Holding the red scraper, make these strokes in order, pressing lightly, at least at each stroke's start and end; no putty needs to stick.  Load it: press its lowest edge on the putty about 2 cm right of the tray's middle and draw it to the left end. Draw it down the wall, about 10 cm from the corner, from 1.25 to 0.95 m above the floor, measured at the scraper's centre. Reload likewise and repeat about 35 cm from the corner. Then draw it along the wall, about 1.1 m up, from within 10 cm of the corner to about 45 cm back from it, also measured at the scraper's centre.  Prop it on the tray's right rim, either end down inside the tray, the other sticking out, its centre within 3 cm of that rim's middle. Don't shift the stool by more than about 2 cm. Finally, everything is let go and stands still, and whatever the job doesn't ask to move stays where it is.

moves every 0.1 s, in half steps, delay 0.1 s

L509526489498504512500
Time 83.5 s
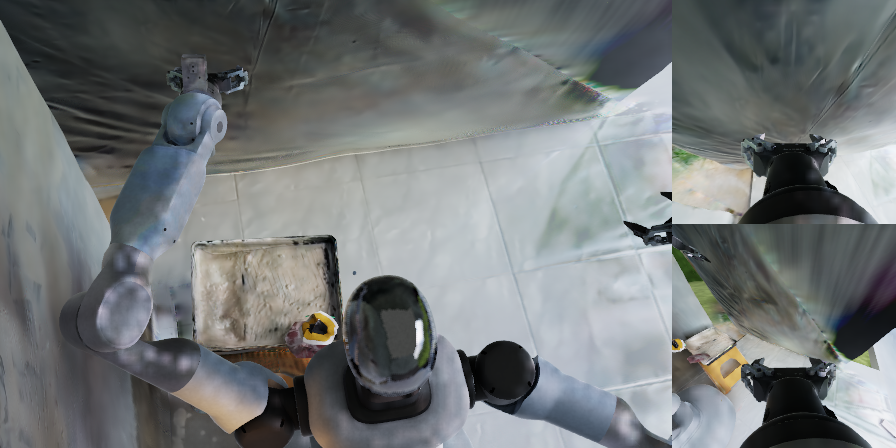C564 R654871440450559563579501561103e656858315 L443835498495560580600503504104e418790352

L519552480497506522500
L535592460495512536500
L543616447496518548500e533474496
L548636438496524550495e534474502
L538638436498526550495
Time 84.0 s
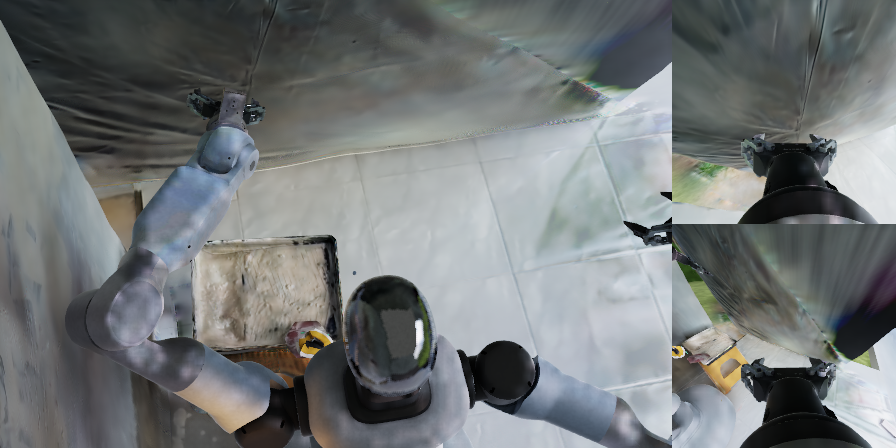C564 R654871440450559563579501561103e656858315 L450853491486557581594532494103e422788353

L536642440498530544494
L542648443499534538500
L538648440500536532495
L538648436498540528500
L533644428495542522495
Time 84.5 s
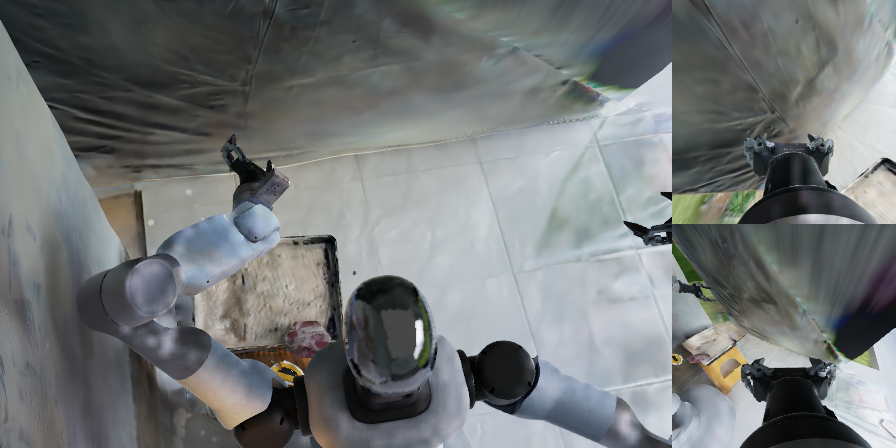C564 R654871440450559563579501561103e656858315 L461885479492547588570565471095e424789361

L527642419492544519500
L520630410490544515495
L515624401487544510500
L512610391481544508495
L505600384477542505500
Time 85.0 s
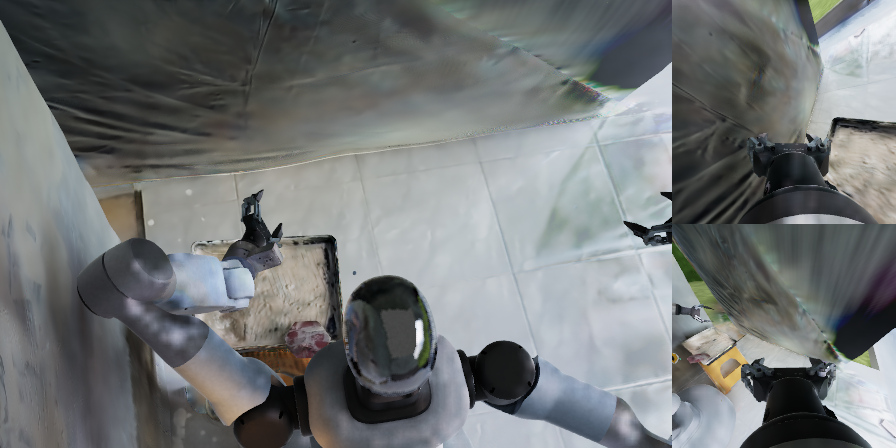C564 R654871440450559563579501561103e656858315 L470916458524553582539572442089e421795370

L501582379477538503500
L498572375475534503500
L498562371471532502500
L494556370469528502500
L492548370467524502494
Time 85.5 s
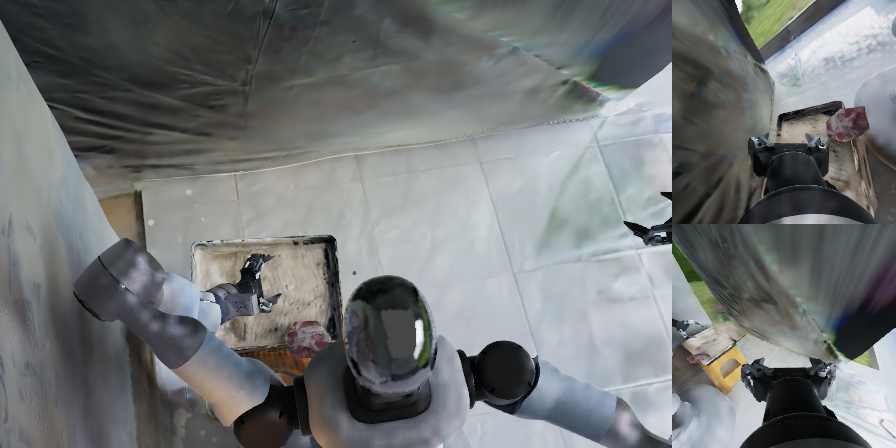C564 R654871440450559563579501561103e656858315 L473935425548569554512556418086e420796369

L493546368466520502494
L494538372467518502495
L494532370467516502500
L494520404476512501500
L496512437484506500500e495502495
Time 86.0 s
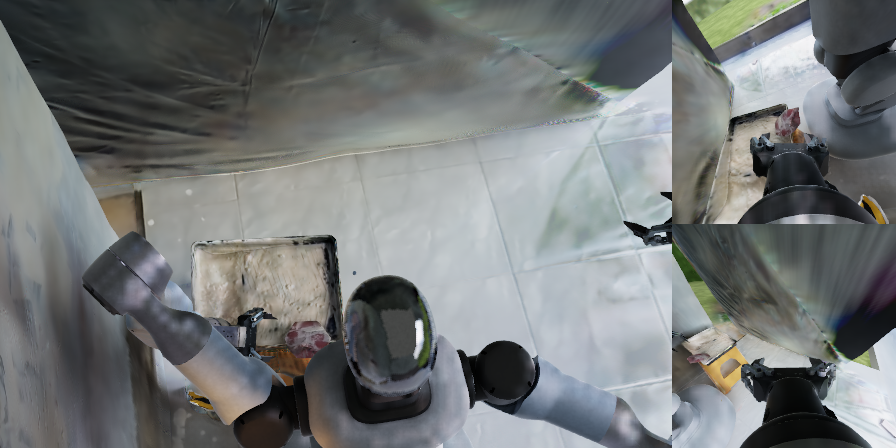C564 R654871440450559563579501561103e656858315 L472945393555581522495530405080e423795371

L498506471492502501500e491502491
L499500494
hold
hold
hold
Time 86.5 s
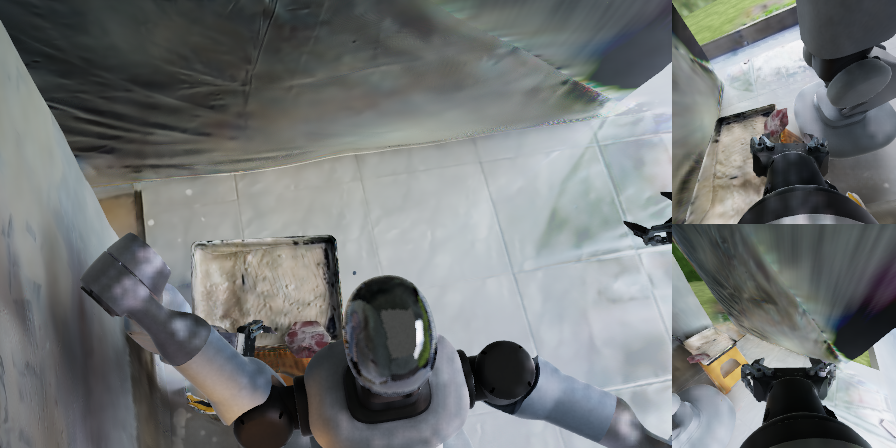C564 R654871440450559563579501561103e656858315 L472946387555582517493525403080e422795370

L517516508504502501500
L536530519510504501500
L562548522512506502500
L575560528516506502500
L576566522510506499500
L571570515504504499500
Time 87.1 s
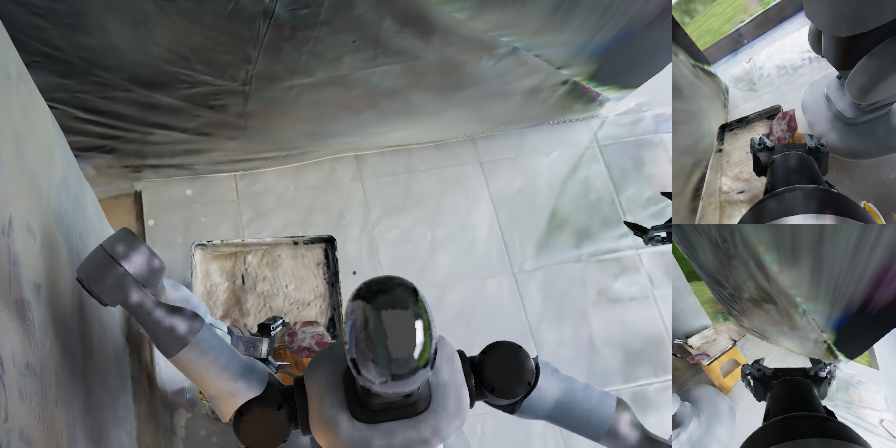C564 R654871440450559563579501561103e656858315 L483957394552582524489535407080e416809380

L547556514
L530540504
L511508509500502500472
L504484513500502500472
L502466518502500500463
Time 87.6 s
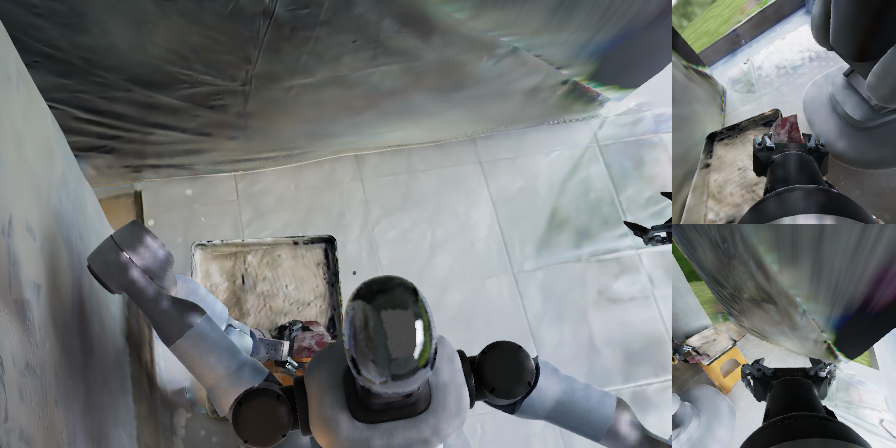C564 R654871440450559563579501561103e656858315 L491966397553581525487536408065e415823390

L500460516500500500478
L501460522500500500470
L502460534502500500479
L505464541502500500475
L508466547502500500484
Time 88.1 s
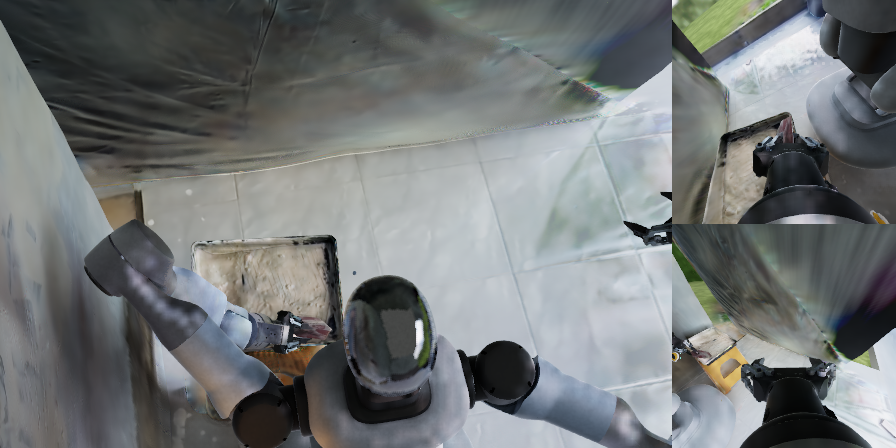C564 R654871440450559563579501561103e656858315 L491957402553581524488536407018e418812385

L504480531502502500486
L501492510502502500493
hold
hold
hold
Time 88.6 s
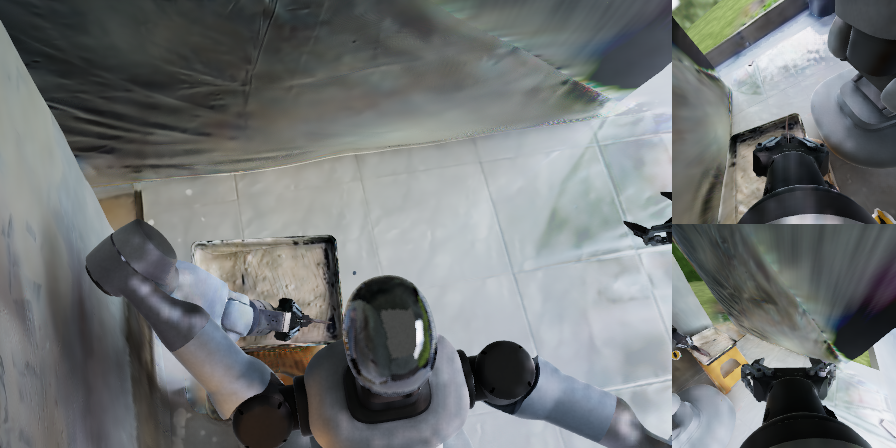C564 R654871440450559563579501561103e656858315 L492954407553581525487537408003e420808383

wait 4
L496482518510510499497
L491462535522522501497
L477444557534538504497
L468432564541552507497
L449448568536556515497
L439468565530558518497
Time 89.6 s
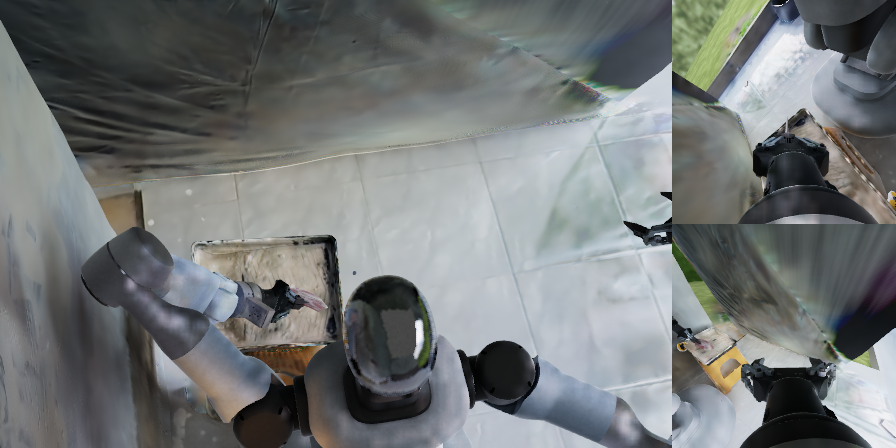C564 R654871440450559563579501561103e656858315 L488942416559577524456556430003e421800377

L424498555521560525497
L416518546513560528497
L415550532500558530497
L416576524492554533497
L442566513491538525497
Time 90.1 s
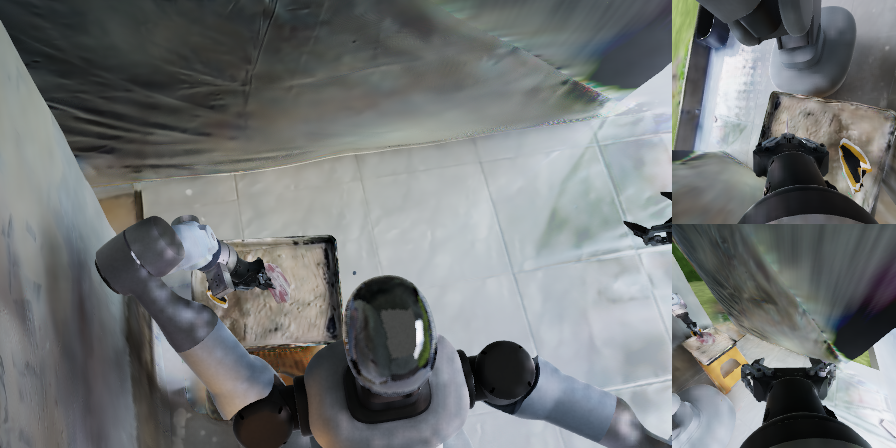C564 R654871440450559563579501561103e656858315 L469947423547588500415546473003e427800381

L466544512494522515497
L485522506495512507497e526512532
L497508506e520504517
L498502502
hold
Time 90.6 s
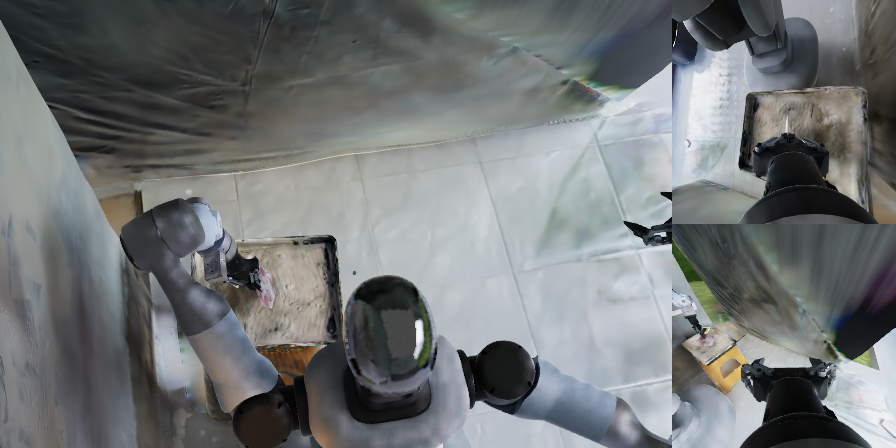C564 R654871440450559563579501561103e656858315 L463954425537592489408536485003e433805392

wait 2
L500504498
L502508496
L502510496
L500510498
L500510498
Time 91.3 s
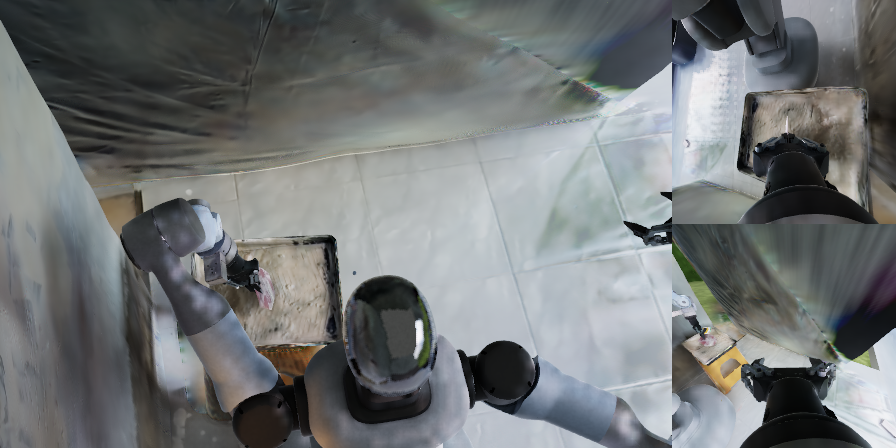C564 R654871440450559563579501561103e656858315 L462956424537592489408536485003e433805392

L500510500e515502512
L500500500
hold
L500500500
L500498500
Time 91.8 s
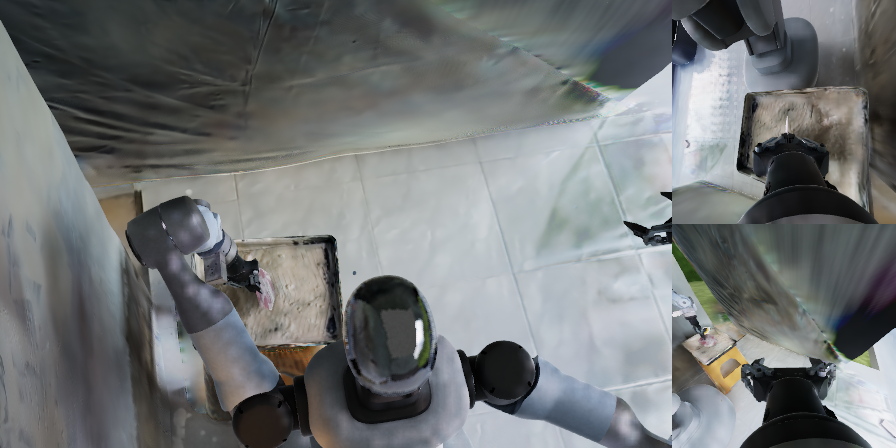C564 R654871440450559563579501561103e656858315 L462956424538592489408536485003e435805394

L498496500
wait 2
L494498499
L486500498
L466504498
L452504498501500504497
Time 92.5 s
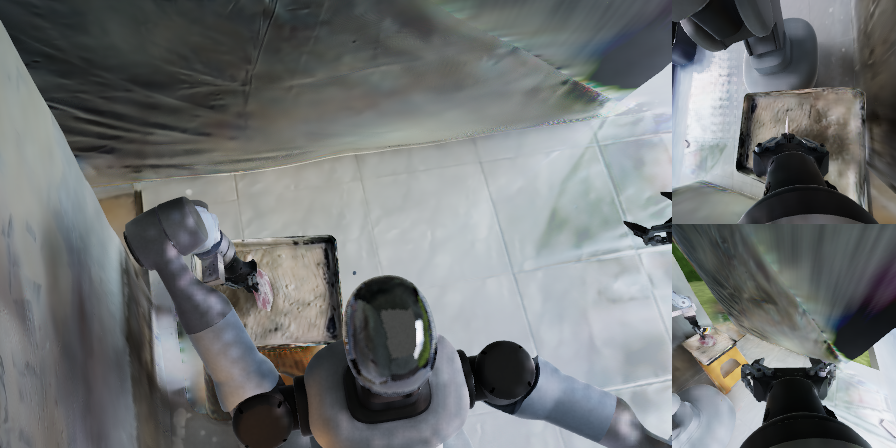C564 R654871440450559563579501561103e656858315 L461956424538592489408536485003e434805393

L438502496501500506497e500496498
L430496495501500506497e506494499
L424498496501500508497
L426500497501500508497
L424504496501498510497
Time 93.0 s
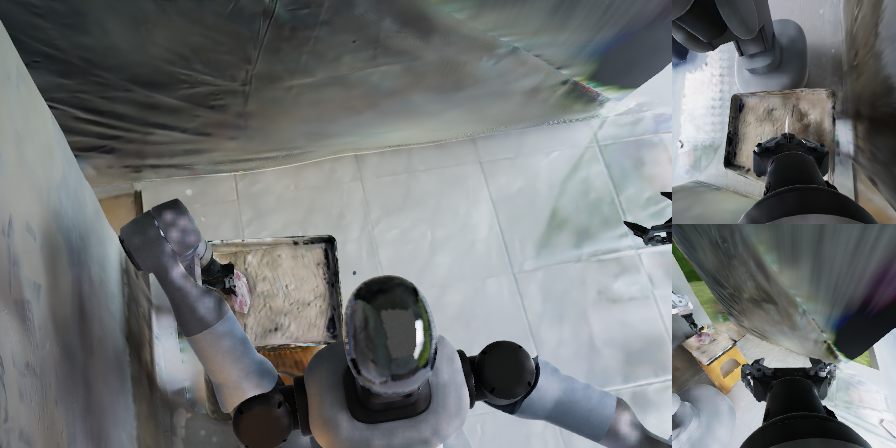C564 R654871440450559563579501561103e656858315 L448955422536593489407534486003e433805392

L406506496500498514497e511502509
L442500499501498508497e524498515
L464500499499500506497
L458504497499500506497
L460506497
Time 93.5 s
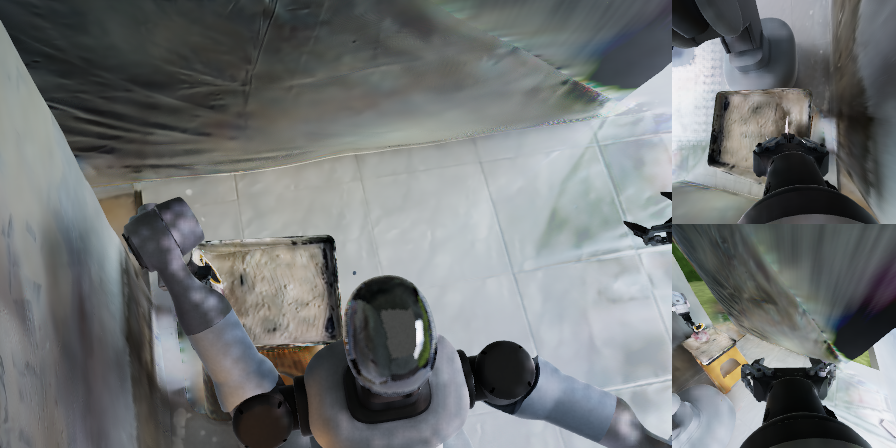C564 R654871440450559563579501561103e656858315 L434956422529595490405528485003e434805392

L456496496501500506497e511498505
L446484495501500510497e522488505
L450480496499500510497
L466484500499498506497
L478492501
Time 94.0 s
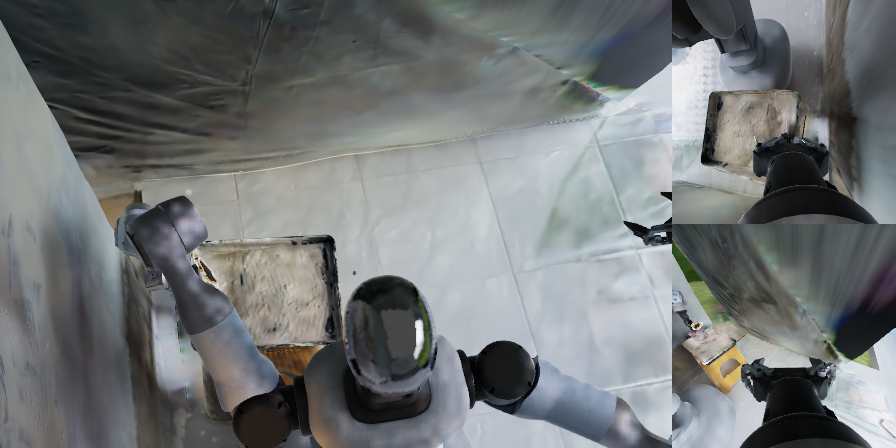C564 R654871440450559563579501561103e656858315 L426953421527596490404525485003e435804393

L482496502
L484498502e511498505
L484498500e511498505
L486502500
L486502500
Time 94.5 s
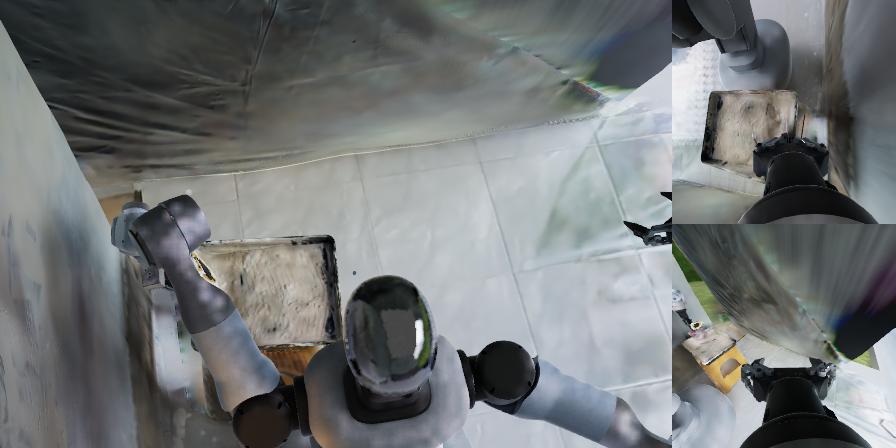C564 R654871440450559563579501561103e656858315 L425952421527596490404525484003e437803392

L500500500500500500497
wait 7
L498474514506494501497
L499446526512490504497
L498404544524482505497
L503376555532476504497
L499364556536472503497
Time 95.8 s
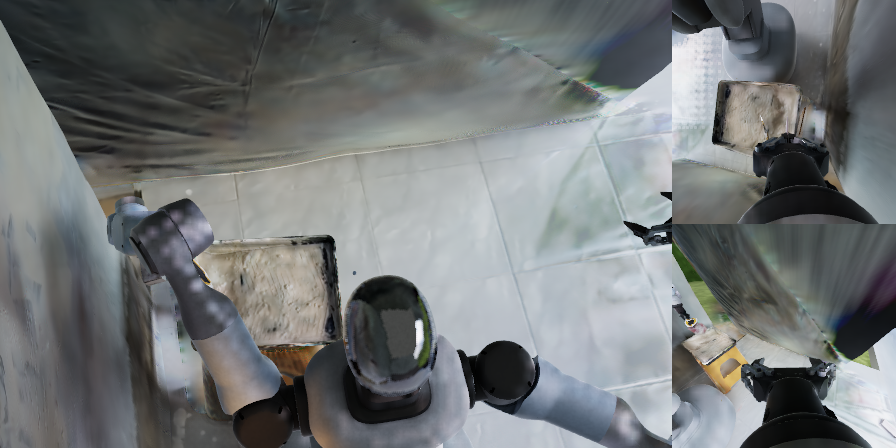C564 R654871440450559563579501561103e656858315 L424939427524597504406524477003e440793384

L499362552538472503497
L498362548538474501497
L498362546538474499497e516444373
L493362541541474497497e507456366
L501356542543474495497
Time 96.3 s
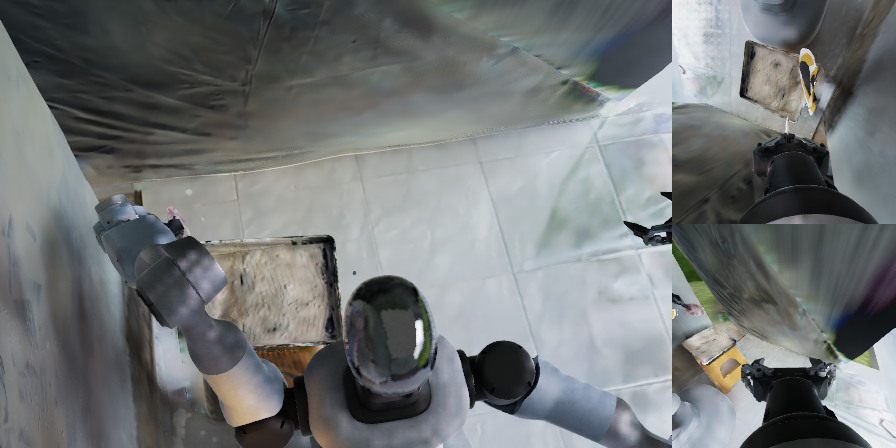C564 R654871440450559563579501561103e656858315 L422904441516590541413533463003e448775357

L493356535543474495497
L490358531541476495497e506488374
L485358524541476493497e492500370
L493350525545478492497
L486352516543480493497
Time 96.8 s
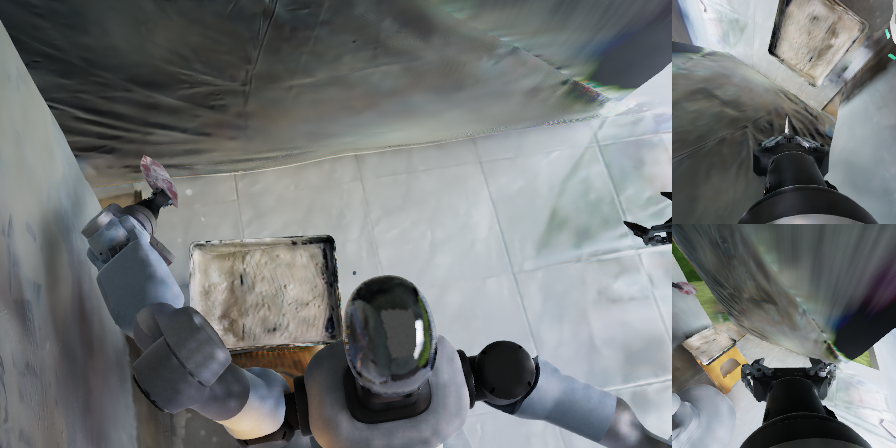C564 R654871440450559563579501561103e656858315 L419868450506567574425552460003e452771327

L481356510541480493497e503518400
L477354505541480493497e491526398
L483352504543482491497
L480352497541482493497
L479356491539484493497
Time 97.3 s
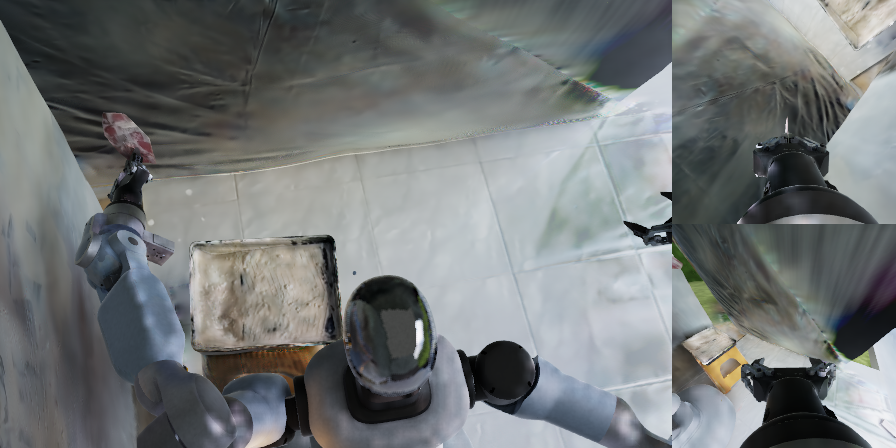C564 R654871440450559563579501561103e656858315 L412831451492535593436570469003e454775304

L475354489539484495497e487532432
L473354487539484495497e476536436
L480354483539488493497
L478362479537490495497
L482398482527492497497
